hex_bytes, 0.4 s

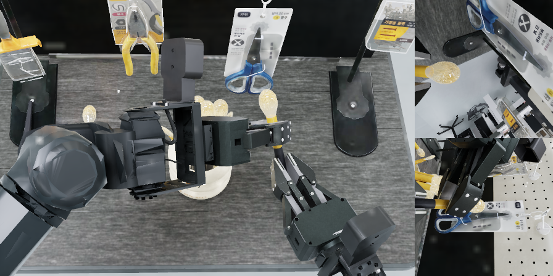R 127 688 317, -43 5 90, 90 5 43, 13. L 105 653 358, 78 47 40, 62 -66 -42, 29. Camera 875, 2 88 47, 100 -3 0

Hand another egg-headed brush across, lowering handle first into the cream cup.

807805802800800800FFF7FF7FA81E80680480EFFF
